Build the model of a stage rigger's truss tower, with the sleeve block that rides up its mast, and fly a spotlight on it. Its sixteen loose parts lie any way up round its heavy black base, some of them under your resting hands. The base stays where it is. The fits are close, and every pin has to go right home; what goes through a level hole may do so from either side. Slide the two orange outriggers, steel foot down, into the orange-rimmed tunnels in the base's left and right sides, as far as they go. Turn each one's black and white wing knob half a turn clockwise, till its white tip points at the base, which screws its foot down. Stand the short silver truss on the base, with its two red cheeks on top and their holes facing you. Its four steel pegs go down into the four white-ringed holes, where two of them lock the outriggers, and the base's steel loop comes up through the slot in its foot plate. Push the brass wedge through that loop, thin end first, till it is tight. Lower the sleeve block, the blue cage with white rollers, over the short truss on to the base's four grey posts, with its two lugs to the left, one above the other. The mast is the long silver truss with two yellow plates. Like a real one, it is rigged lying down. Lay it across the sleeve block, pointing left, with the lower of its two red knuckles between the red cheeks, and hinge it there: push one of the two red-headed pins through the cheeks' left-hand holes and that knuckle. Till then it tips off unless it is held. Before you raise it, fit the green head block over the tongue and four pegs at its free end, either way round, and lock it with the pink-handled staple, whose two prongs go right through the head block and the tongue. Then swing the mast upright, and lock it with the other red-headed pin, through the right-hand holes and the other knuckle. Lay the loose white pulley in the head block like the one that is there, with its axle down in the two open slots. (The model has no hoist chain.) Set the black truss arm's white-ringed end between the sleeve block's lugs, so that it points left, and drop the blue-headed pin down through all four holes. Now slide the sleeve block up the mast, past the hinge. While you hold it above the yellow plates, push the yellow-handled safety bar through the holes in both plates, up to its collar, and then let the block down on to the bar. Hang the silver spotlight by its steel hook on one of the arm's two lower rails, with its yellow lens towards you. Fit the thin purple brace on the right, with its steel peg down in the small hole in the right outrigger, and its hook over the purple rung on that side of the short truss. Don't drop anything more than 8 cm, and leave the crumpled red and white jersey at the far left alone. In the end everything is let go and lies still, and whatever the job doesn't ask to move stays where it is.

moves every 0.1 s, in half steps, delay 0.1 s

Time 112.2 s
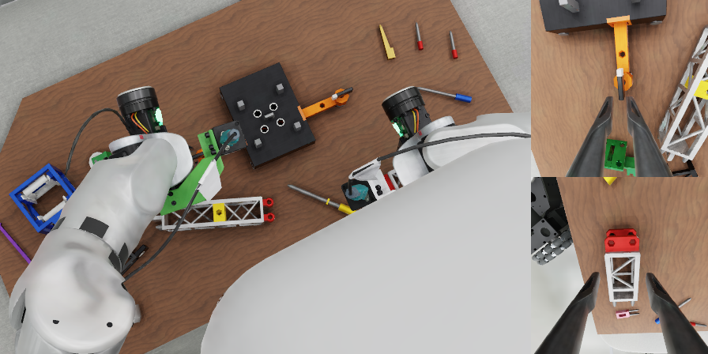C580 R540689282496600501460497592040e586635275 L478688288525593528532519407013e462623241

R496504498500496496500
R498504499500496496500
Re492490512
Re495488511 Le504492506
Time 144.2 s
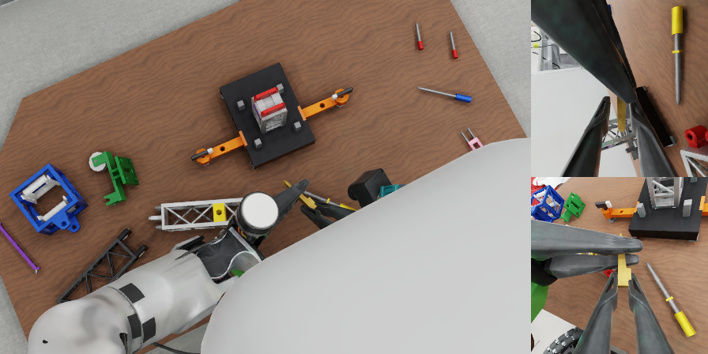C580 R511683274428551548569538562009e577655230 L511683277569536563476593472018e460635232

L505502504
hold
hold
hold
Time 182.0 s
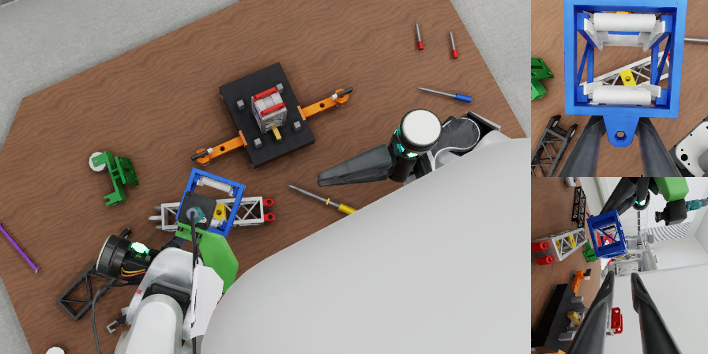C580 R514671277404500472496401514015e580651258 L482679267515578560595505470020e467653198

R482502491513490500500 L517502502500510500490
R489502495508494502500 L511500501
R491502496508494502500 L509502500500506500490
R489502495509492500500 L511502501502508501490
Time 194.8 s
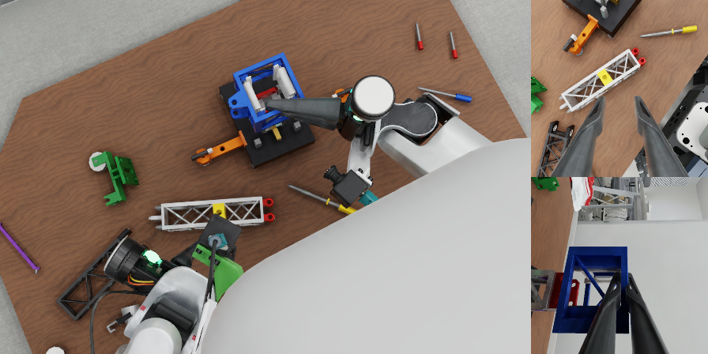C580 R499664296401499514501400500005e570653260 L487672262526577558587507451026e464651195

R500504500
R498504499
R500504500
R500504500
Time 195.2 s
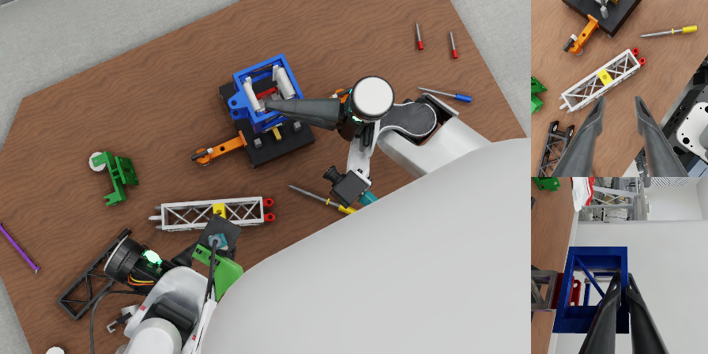C580 R499665296401499514501400500005e569653260 L487672262526577558587507451026e464651195

hold
R500504500
R500504500
R500506500
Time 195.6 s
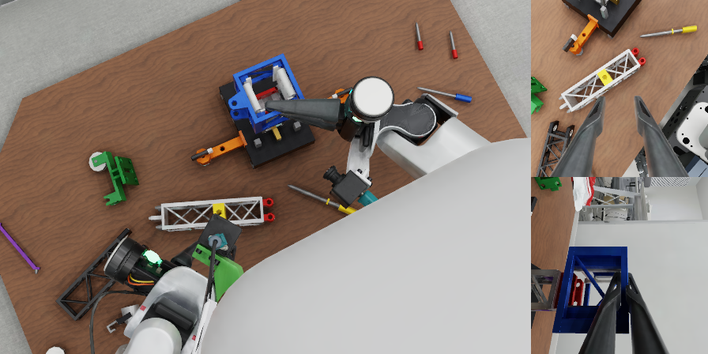C580 R499666296401499514501400500005e569653260 L487672262526577558587507451026e464651195

R500508500
R500510500
R500508500
R501504498
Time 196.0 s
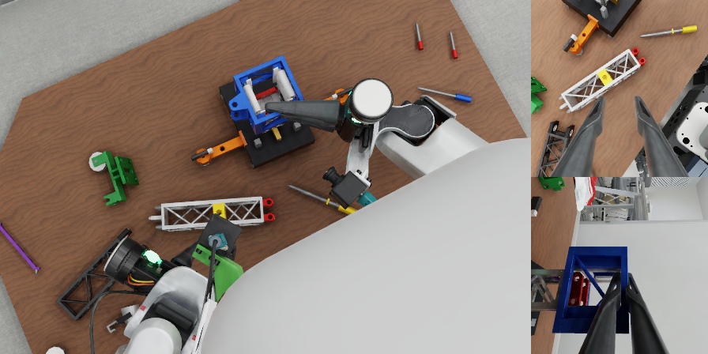C580 R499667296401499514501400500005e569653260 L487672262526577558587507451026e464651195

R501504498
R500508500
R500508500
R498506499
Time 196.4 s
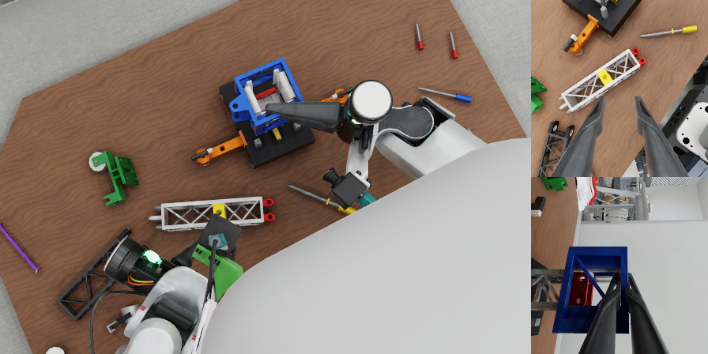C580 R500668296401499514501400500005e568653260 L487672262526577558587507451026e464651195

R498506499
R500506500
R500506500
R500506500
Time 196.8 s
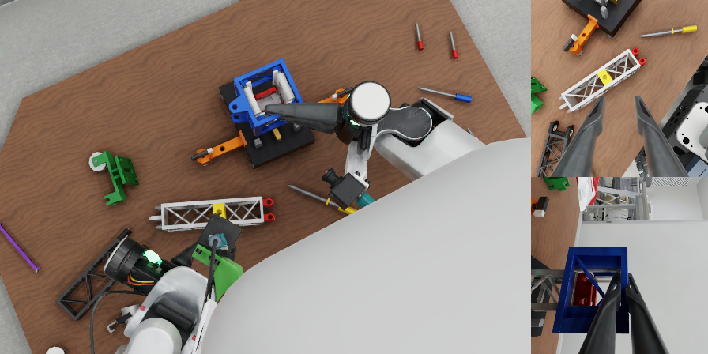C580 R499669296401499514501400500005e568653260 L487672262526577558587507451026e464651195

R500506500
R500506500
R501506498
R501506498
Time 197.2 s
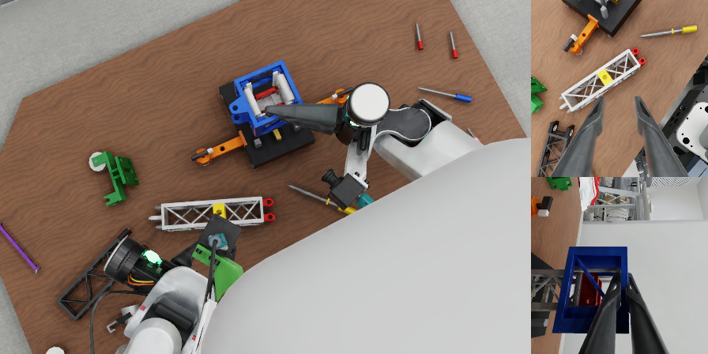C580 R499670296401499514501400500005e567653260 L487672262526577558587507451026e464651195

R500504500
hold
hold
hold
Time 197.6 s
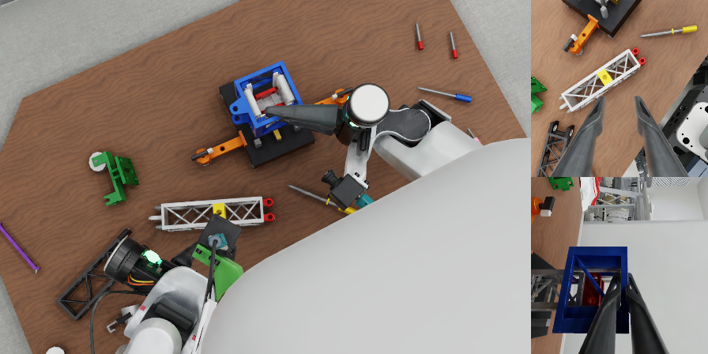C580 R499671296401499514501400500005e567653260 L487672262526577558587507451026e464651195

R498502499
R498504499
R500508500
R500510500
R500512500
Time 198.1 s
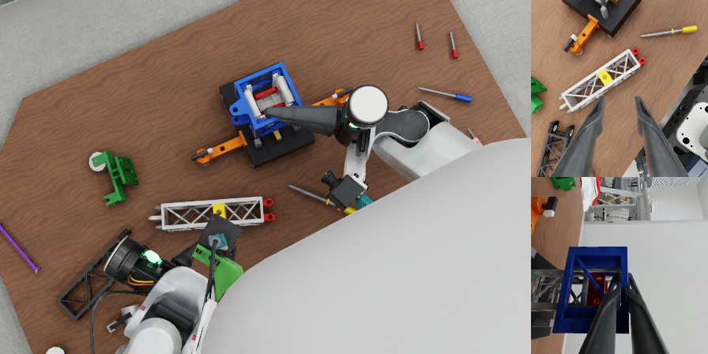C580 R499672296401499514501400500005e566653260 L487672262526577558587507451026e464651195

R500512500
R500508500
R498508499
R498510499
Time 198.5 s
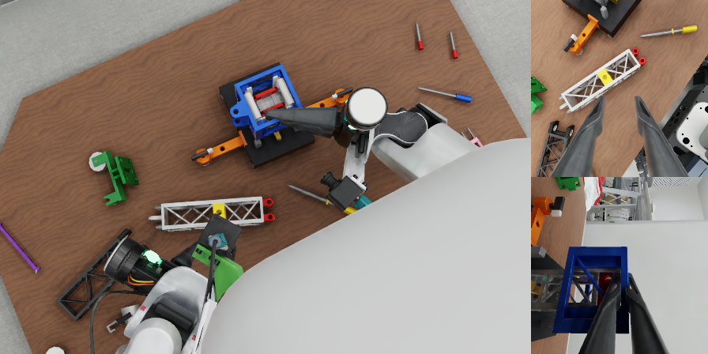C580 R499674296401499514501400500005e565653260 L487672262526577558587507451026e464651195

R500508500
R500506500
R500506500
R500508500
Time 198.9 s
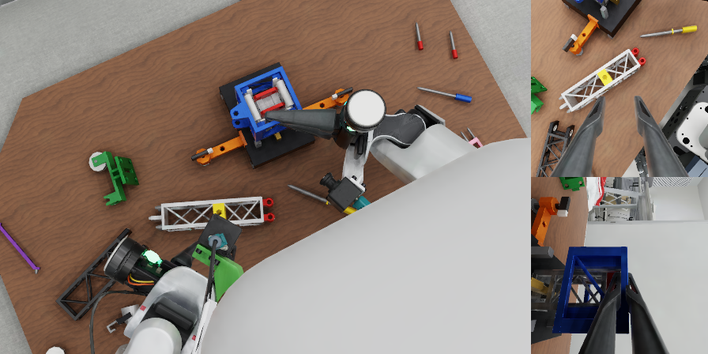C580 R499676296401499514501400500005e564653260 L487672262526577558587507451026e464651195

R500506500
R500506500
R500506500
R498506499
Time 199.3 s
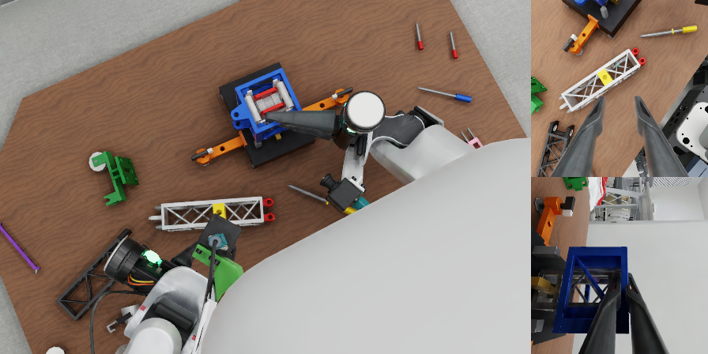C580 R499677296401499514501400500005e563653261 L487672262526577558587507451026e464651195

R498506499
R500504500
R500504500
R500506500
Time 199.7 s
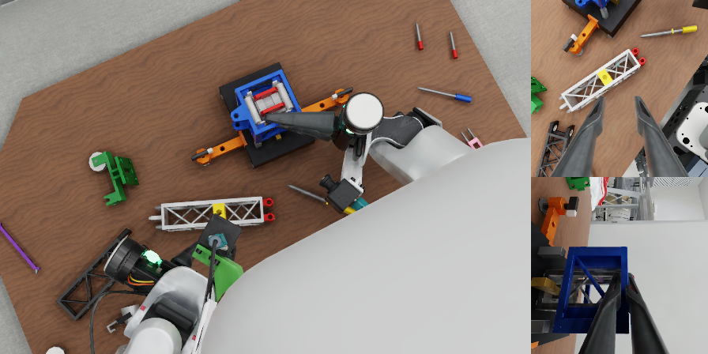C580 R499678296401499514501400500005e562653261 L487672262526577558587507451026e464651195

R500506500
R500506500
hold
hold
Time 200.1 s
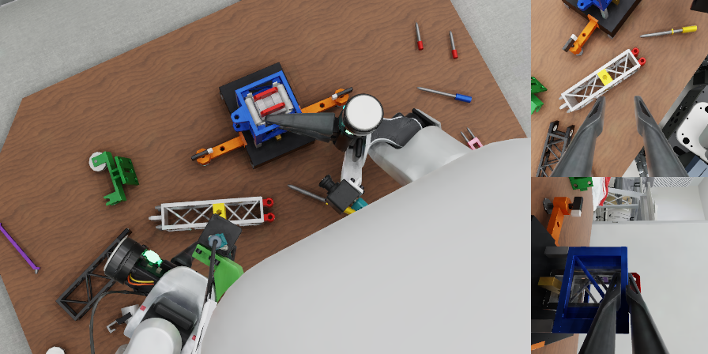C580 R499679296401499514501400500005e561653261 L487672262526577558587507451026e464651195

hold
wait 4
R500500500500500500514
R500500500500500500505
hold
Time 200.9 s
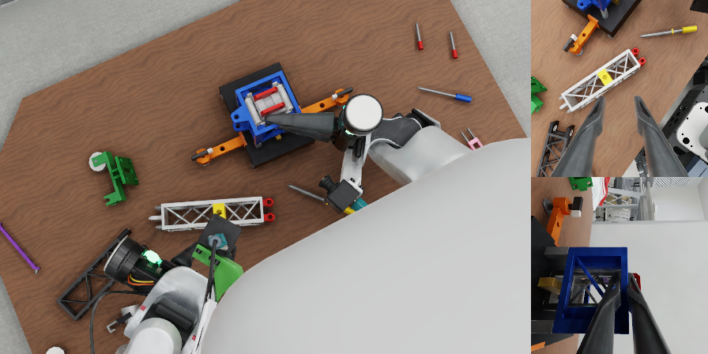C580 R499679296401499513501400500009e561653261 L487672262526577558587507451026e464651195

hold
hold
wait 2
R510500498
R521500499
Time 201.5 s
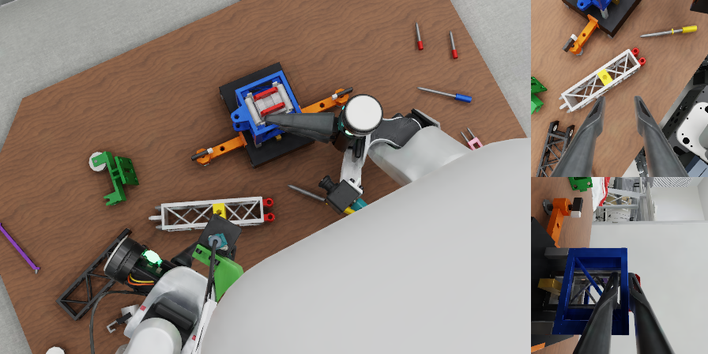C580 R500679296401499513501400500010e562653261 L487672262526577558587507451026e464651195

R527502495
R528502494
R529502492
R521502494
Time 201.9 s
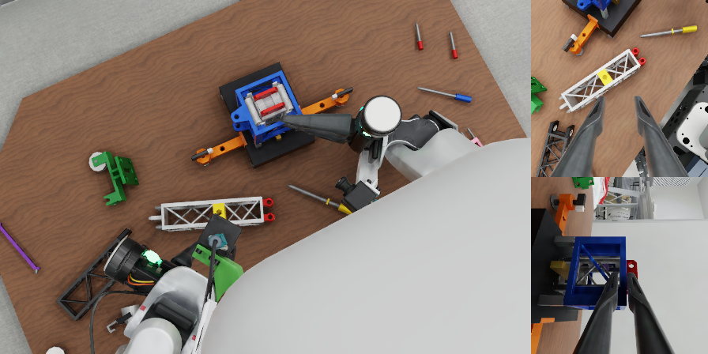C580 R505679296401499514501400500010e566654260 L487672262526577558587507451026e464651195

R521504499492506503509
R526502502483514507509
R528504502481516506506
R528504502483516507500
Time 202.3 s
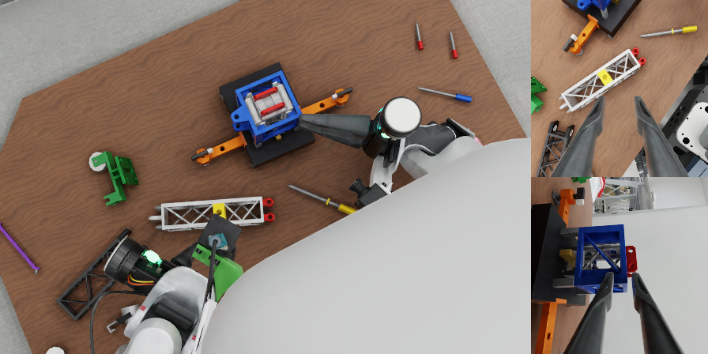C580 R510679296402497521504400508017e570654257 L487672262526577558587507451026e464651195

R528504502481518506500
R524504501484514505500
R523502503483514507500
R527502504480518508500
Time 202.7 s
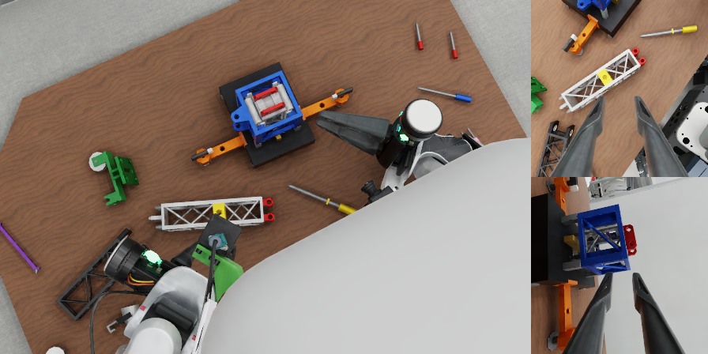C580 R515680297406496533511402519018e573655253 L487672262526577558587507451026e464651195

R521504502484516505500
R521504502483516507500
R526502506478518509500
R519502503484514505500
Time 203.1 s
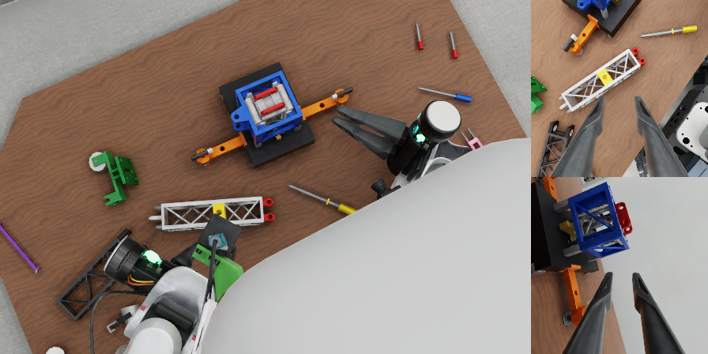C580 R520680298411496545519407530018e576655249 L487672262526577558587507451026e464651195

R519502503484516505500
R524502505478520509500
R517502502486514506500
R516502503484514505500
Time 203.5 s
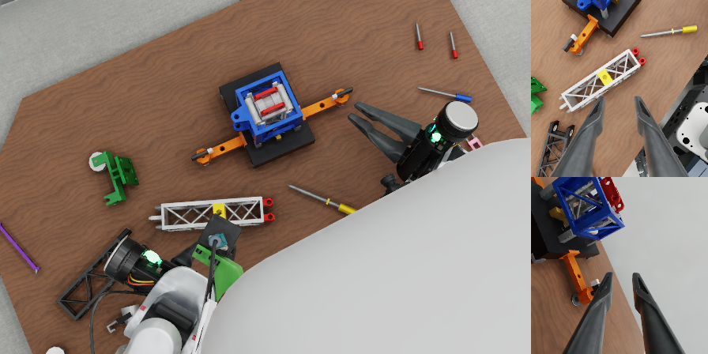C580 R525680300417499556528412539018e577655245 L487672262526577558587507451026e464651195

R523502507478520509500
R525502508474524512500e497504470
R525502508474524512500e494504471
R525504508474524512500
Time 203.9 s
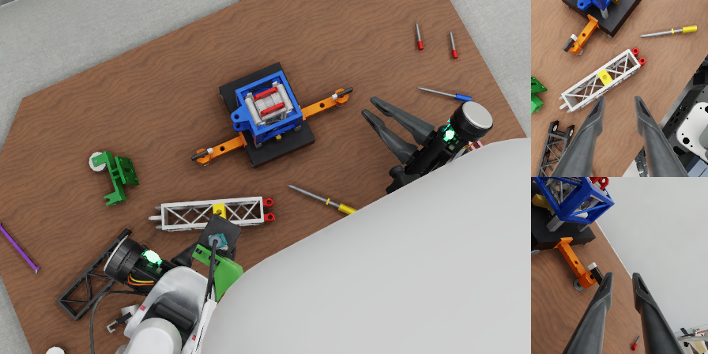C580 R529681302427504568540422547018e578656241 L487672262526577558587507451026e464651195

R524504510475524510500
R522504511475524510500
R522504511475524510500
R520504510474524512500
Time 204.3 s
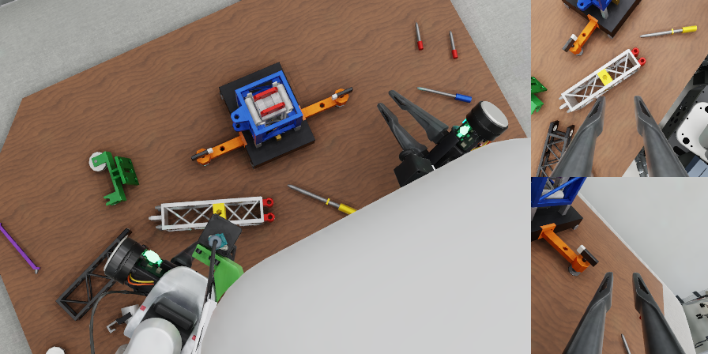C580 R534681304439513579555435552018e577656237 L487672262526577558587507451026e464651195

R520504510474524512500
R519506512475524510500
R518508513475524510500
R517508515474524512500
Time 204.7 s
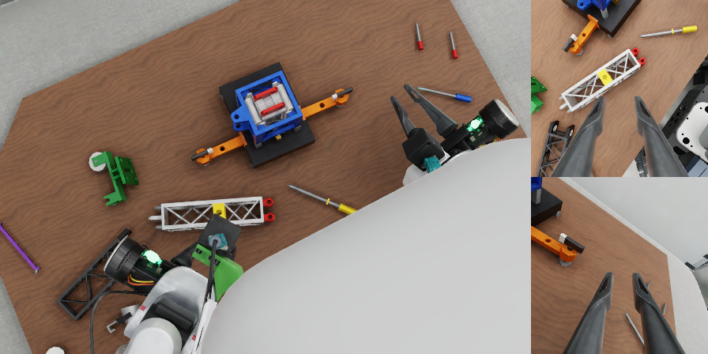C580 R539683307453525585569450552018e575656235 L487672262526577558587507451026e464651195

R514506516476524513500
R514506516477524511500
R514506516475524510500e495502511
R514508518475524510500e498502517
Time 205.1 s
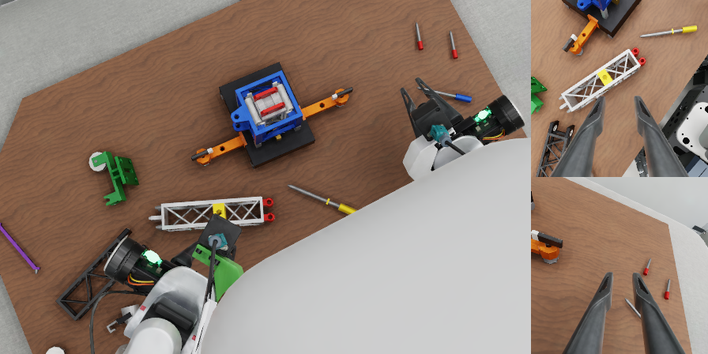C580 R543685310467538586581465547018e571657235 L487672262526577558587507451026e464651195

R513510520477522511500
R513512520477522511500
R511512519479522510500
R507506512486516506500
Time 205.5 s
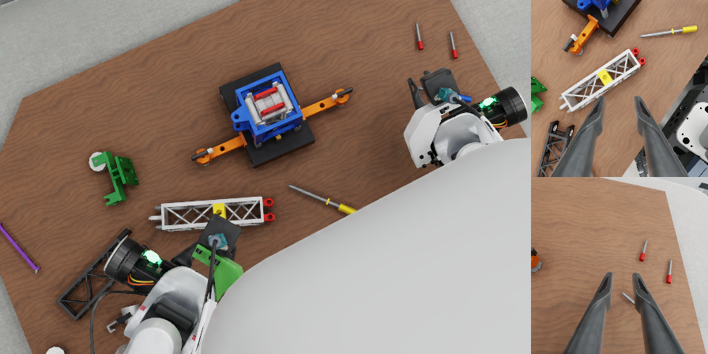C580 R546687314478552583590479538018e569658239 L487672262526577558587507451026e464651195

R505506512488512507500e503500517
R507510512486514506500e506498521
R507510512487514505500
R502506510491510505500
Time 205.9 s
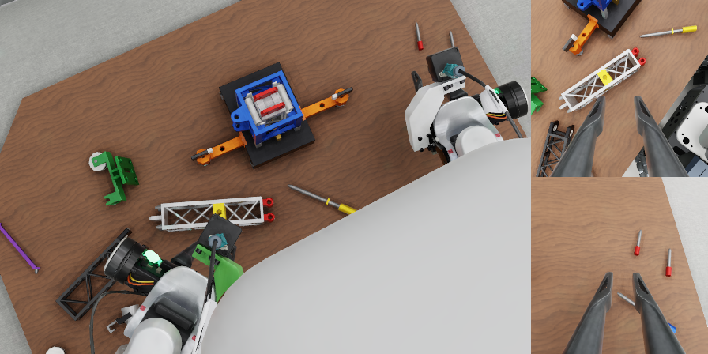C580 R547689317484559579595487530018e569658242 L487672262526577558587507451026e464651195

R503506508491508505500
R505506509491510505500
R505506509491510505500
R501506507491508505500e505498516
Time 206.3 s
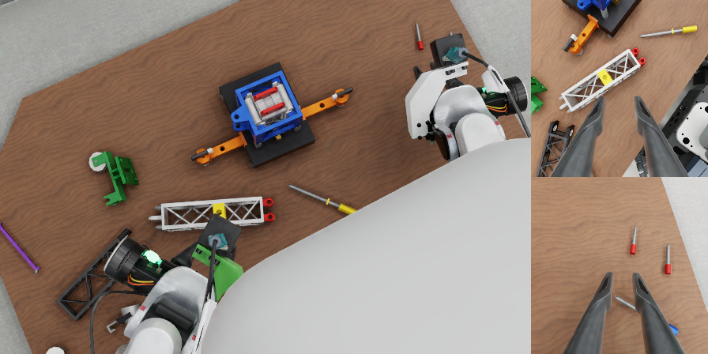C580 R548691319487564575597491524018e567657245 L487672262526577558587507451026e464651195

R501506507492508503500e508498515
R504506506495506502500
R501504503
R503502504497504501500
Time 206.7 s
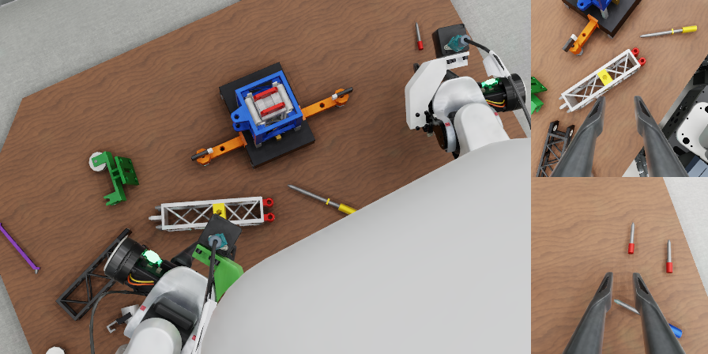C580 R549692320489568573598495520018e567657248 L487672262526577558587507451026e464651195

R502502505495504502500
R502504505495504502500
R502504505496504503500
R502504505496506503500
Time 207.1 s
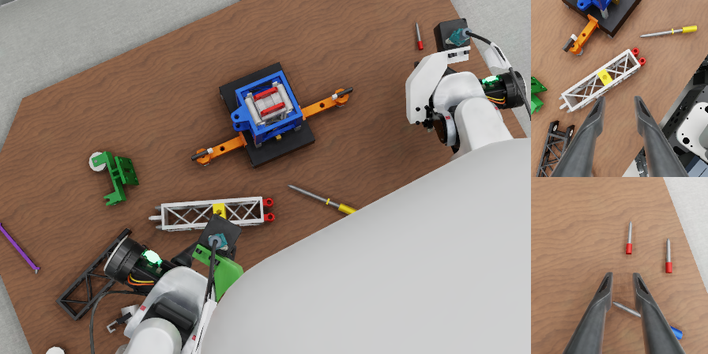C580 R549693321490570571598496517018e567657249 L487672262526577558587507451026e464651195

R503504504496506503500
R501504503496504503500
R501504503495504502500
R500504504495504502500
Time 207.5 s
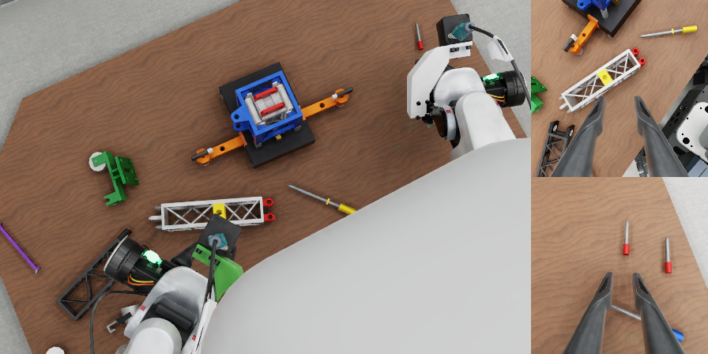C580 R550693322492572569599498514018e566657250 L487672262526577558587507451026e464651195

R500504504496504503500
R502504505497504501500
R502504505496504500500e506496510
Re507498508
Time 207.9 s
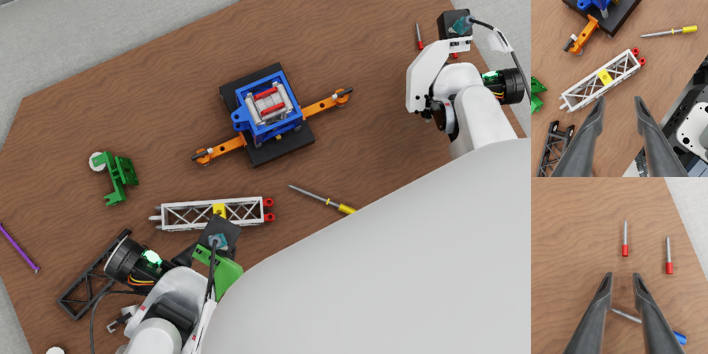C580 R550694323493574567599500511018e566656252 L487672262526577558587507451026e464651195

hold
hold
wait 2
R499508506
R497518514500498500500
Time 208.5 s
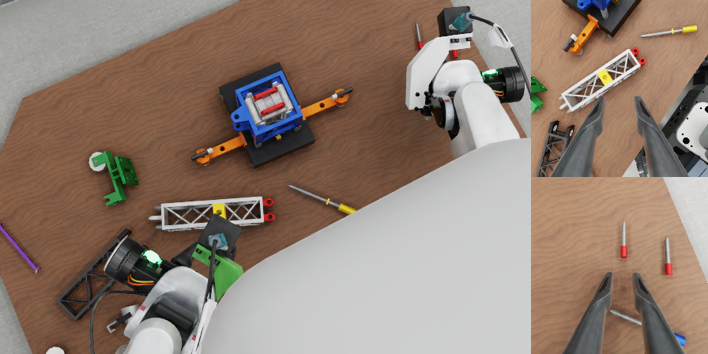C580 R550695323493575566599500511018e566656253 L487672262526577558587507451026e464651195

R497516516
R497514514
R497514514
R497510514
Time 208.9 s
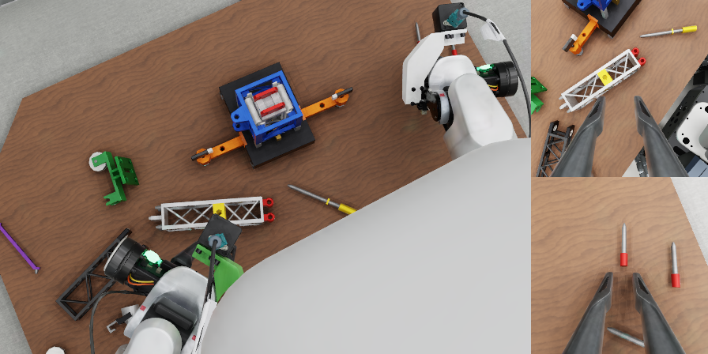C580 R550699326493575566599500511018e565655257 L487672262526577558587507451026e464651195

R497506510
R498506508
R500504504
R499500502
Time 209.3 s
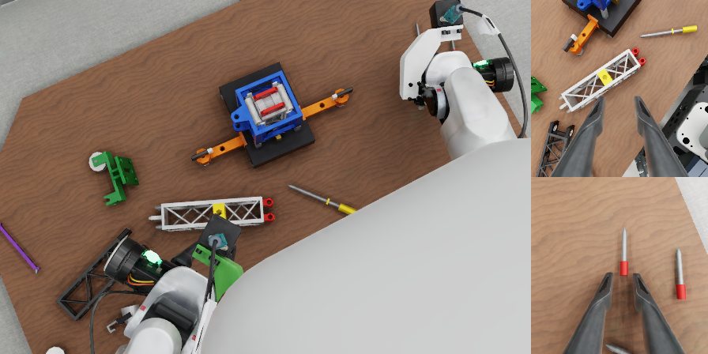C580 R550700328493575566599500511018e563654260 L487672262526577558587507451026e464651195

R499498502499498502481
R499498502499498502481
R500498500500500500493
R498500499500500500495
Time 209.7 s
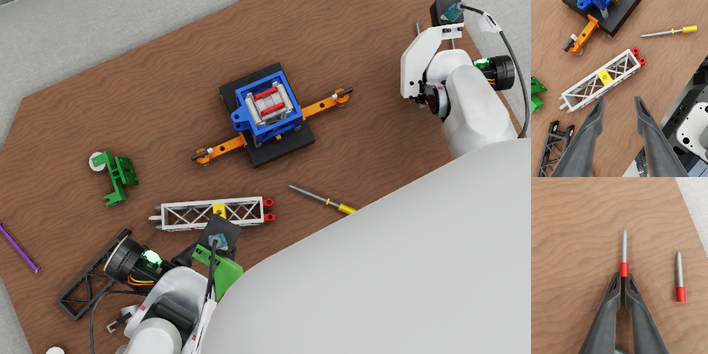C580 R550700328492575566599500512005e564653260 L487672262526577558587507451026e464651195

R498502499500500500495
R500502500500500500495
R500490500
R500482500
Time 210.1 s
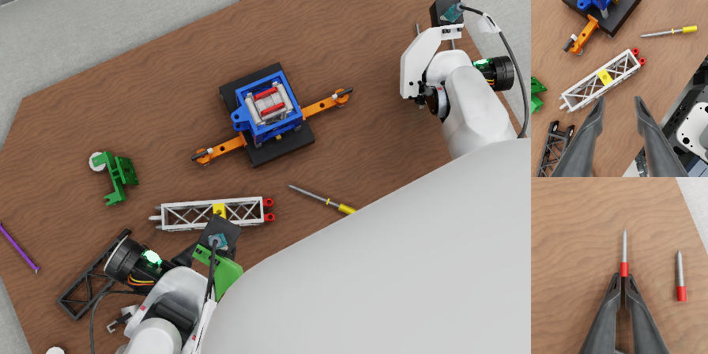C580 R549700328492575566599500512005e564654260 L487672262526577558587507451026e464651195

R503478499
R503476499
R503474499
R502472501
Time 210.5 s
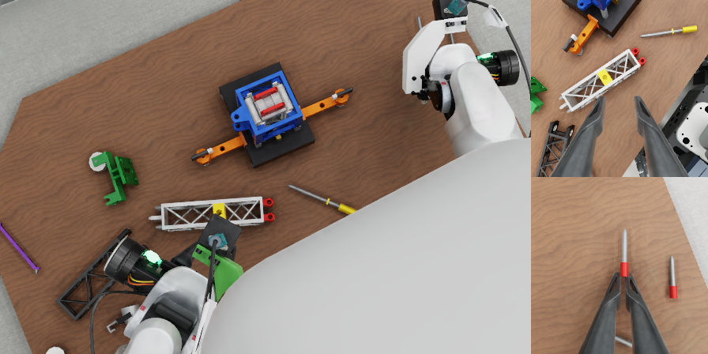C580 R549695328491575566599500512005e565654258 L487672262526577558587507451026e464651195

R504478502
R504490500
hold
hold
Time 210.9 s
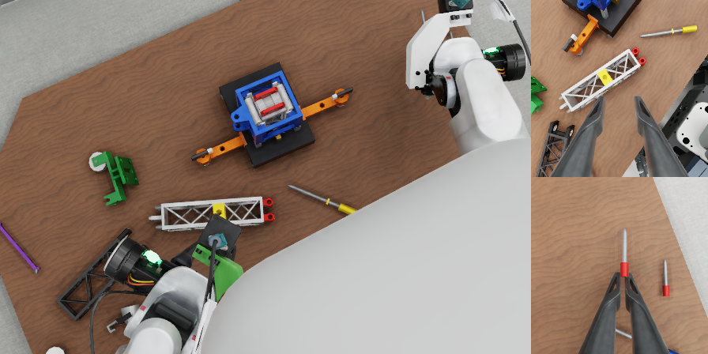C580 R549691328491575566599500512005e566654258 L487672262526577558587507451026e464651195

hold
R501500498 L501492494500500500515
R499498497 L503482486500500500515
R496496498 L503478481500500500509
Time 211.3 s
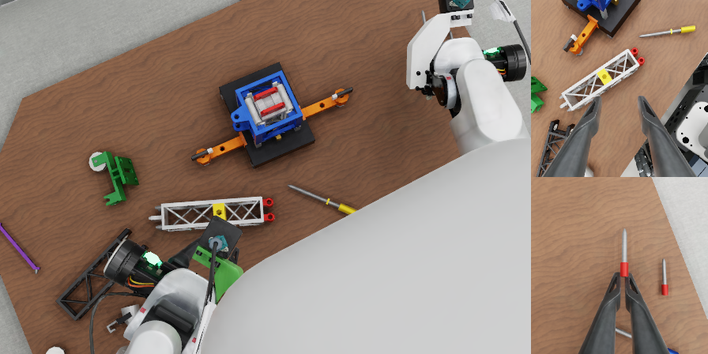C580 R550691328492575566599500512005e566655257 L487671261526577558587507451036e463651195

R496496498499498502495 L502478483
R495496496 L501478485511502505500
R495494496501498503495 L501478485522502509500
R497496496 L500486487516502508500
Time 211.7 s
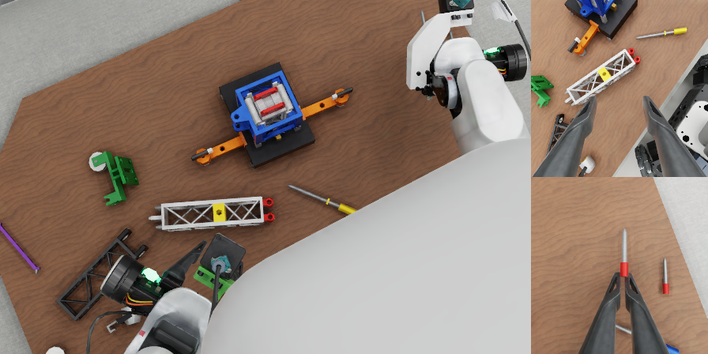C580 R549690327491575566599501513005e566655257 L488666258525574562586512451040e462649191

R495496496498500504495 L500492491518504509500
R494494495 L500492496529508514500
R493492496 L501494494530510517500
R494494495499498502495 L501494494530510517500
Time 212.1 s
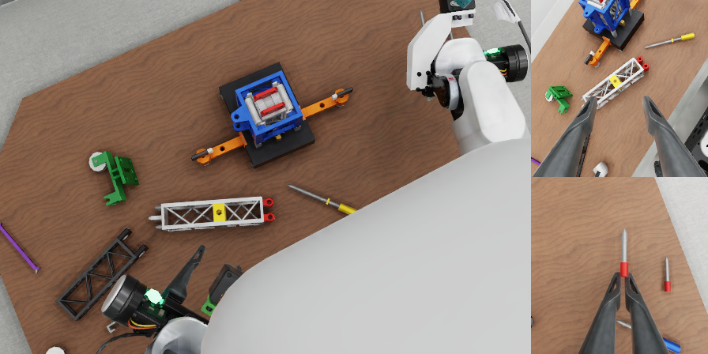C580 R548689327490575565599502513005e566655256 L487664256521564574583529452040e462647185

R492494494 L501494494530512517500
R492492494498498504495 L501496494528514516500
R489490490499498506495 L500500496527512518500
R487488489499498506495 L499500497527512518500
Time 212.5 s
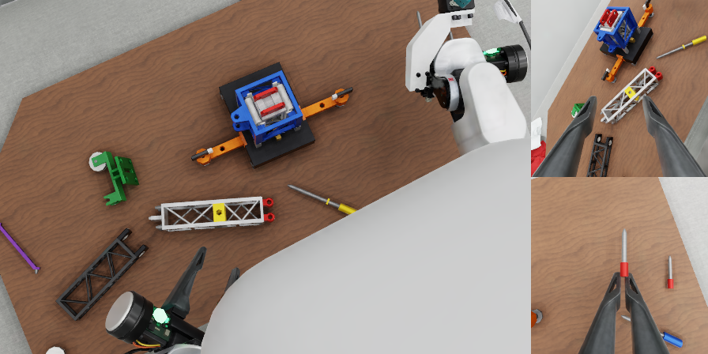C580 R547687326488575565599504514005e566655255 L488662256521548585573550454040e461644180

R486490487498496504495 L499498497527516518500
R486488488498496504495 L499498497527516518500
R486488487497498505495 L499500497526516520500
R486488488499498506495 L499502497524518519500
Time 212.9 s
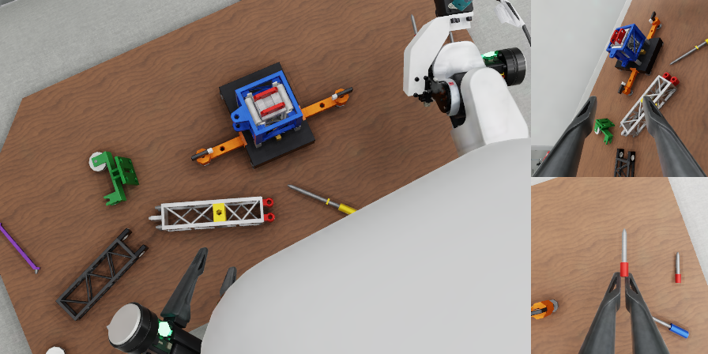C580 R545684323484575564598507516005e566656254 L488661256526532591560569459040e459641178

R486490488 L498502499524518519500
R486488487498498504495 L497500501526518520500
R486488487497496505495 L498500499524518519500
R486490487499496506495 L498500499523518520500
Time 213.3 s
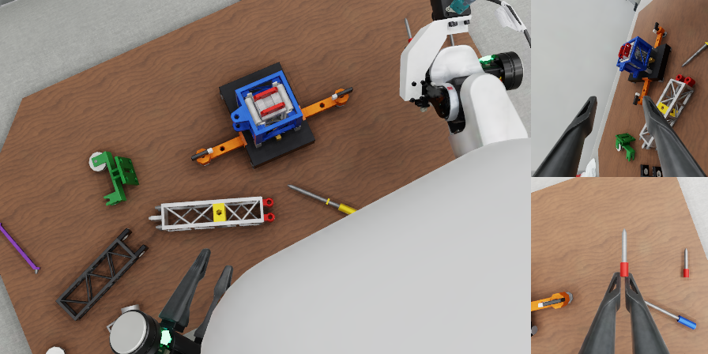C580 R542682321481575563598510517005e566656252 L488661255535518592544583466040e458640178

R486492487 L499500502523520520500
R485492486498498504495 L499500502523522520500
R485492486497498505495 L497502501523520520500
R485492486497498505495 L497502501523520522500
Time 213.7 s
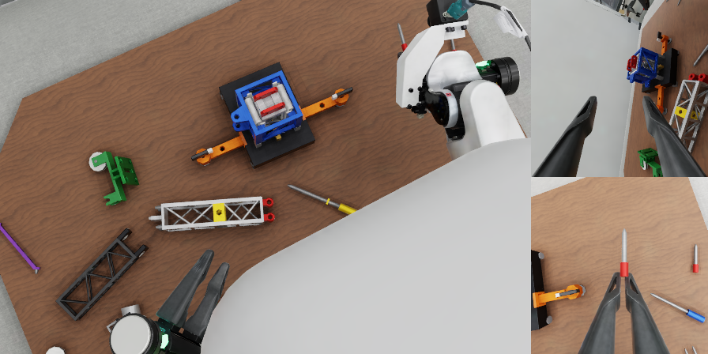C580 R540680318477575562597514519005e566657250 L488660255547508588527593477040e456640180

R485492486498498504495e510500498 L498502504521522521500
R485490486500496504495e512500499 L498502504521522521500
R486492487500496504495 L498502504521522521500
R486492487 L499502502521522521500
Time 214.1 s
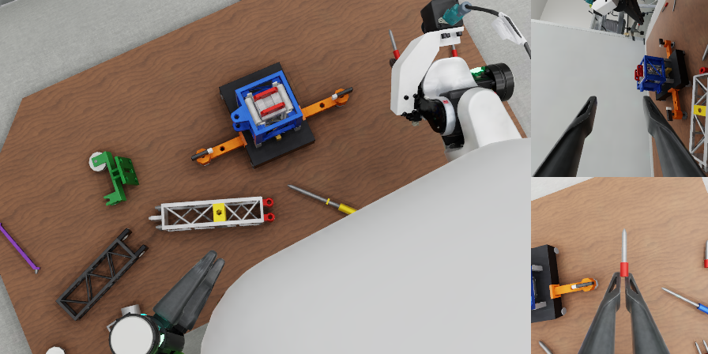C580 R537678316474575561596517521005e567657249 L487661255560504580509599489040e454640184

R485492486497498505495 L498504504521522521500
R485492486497496505495 L498504504520522523500
R483494485 L498502504520522523500
R483496485498498504495 L498504504518524522500
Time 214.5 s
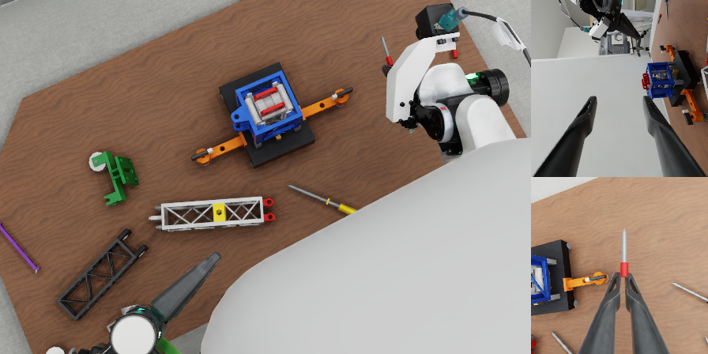C580 R534676313471575560596520522005e566657248 L487662256572503569491600504040e453641187

R485496486499498506495e508500497 L498506504518524522500
R485494486499498506495e512500499 L498504504518522522500
R486494487499496502495 L498504504517522524500
R486494484498496504495 L498504504517524524500
